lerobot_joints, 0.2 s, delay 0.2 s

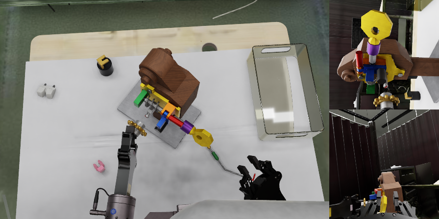R joints -41 11 -8 -90 46 -58 62, 225 -106 267, 68 54 49, 67 -73 -13, 23. L joints -2 49 81 -113 21 54 57, 314 132 200, 99 -13 -9, -10 -9 -99, 24. Camera 112 64 964, 32 -1 -95, -3 -100 0
{"right_j1.pos": -40.9, "right_j2.pos": 10.9, "right_j3.pos": -7.7, "right_j4.pos": -90.4, "right_j5.pos": 46.5, "right_j6.pos": -58.0, "right_j7.pos": 61.7, "right_grip.pos": 33, "left_j1.pos": -2.4, "left_j2.pos": 49.0, "left_j3.pos": 81.2, "left_j4.pos": -112.8, "left_j5.pos": 21.0, "left_j6.pos": 54.4, "left_j7.pos": 57.4, "left_grip.pos": 34}

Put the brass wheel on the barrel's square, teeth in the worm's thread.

{"right_j1.pos": -40.9, "right_j2.pos": 10.9, "right_j3.pos": -7.7, "right_j4.pos": -90.4, "right_j5.pos": 46.5, "right_j6.pos": -58.0, "right_j7.pos": 61.7, "right_grip.pos": 35, "left_j1.pos": -1.5, "left_j2.pos": 45.8, "left_j3.pos": 80.0, "left_j4.pos": -111.7, "left_j5.pos": 20.1, "left_j6.pos": 54.6, "left_j7.pos": 58.6, "left_grip.pos": 0}
